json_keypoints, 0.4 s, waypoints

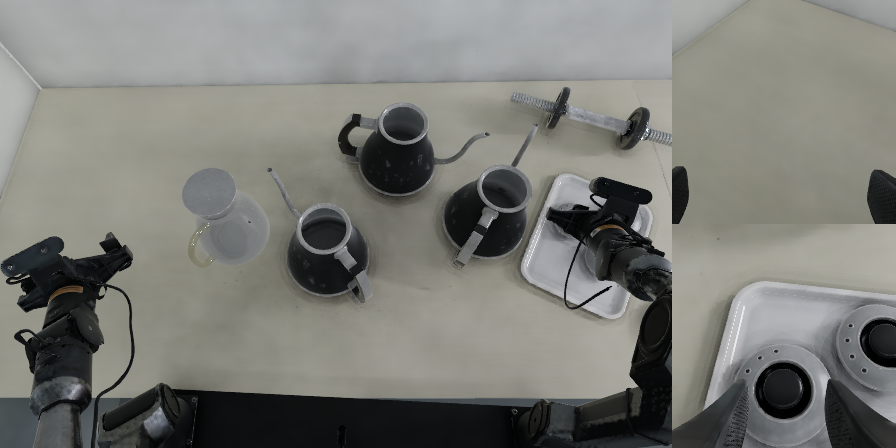R 368 -429 83, 65 -23 -73, -33 -94 0, 42. L 238 441 180, 71 42 -57, 51 -86 0, 98. Camera 4 -2 869, 40 4 -92, 3 -100 -3
{"right": {"points": [289.9, -402.1, 170.6, 377.8, -399.9, 83.3, 357.2, -458.4, 83.1]}, "left": {"points": [153.7, 391.6, 248.6, 268.5, 390.6, 179.9, 208.3, 492.2, 179.5]}}

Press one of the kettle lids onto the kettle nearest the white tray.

{"right": {"points": [307.8, -407.6, 123.0, 395.6, -405.5, 35.6, 375.1, -463.5, 35.3]}, "left": {"points": [153.6, 391.5, 248.5, 268.7, 390.3, 180.1, 208.2, 492.5, 179.6]}}
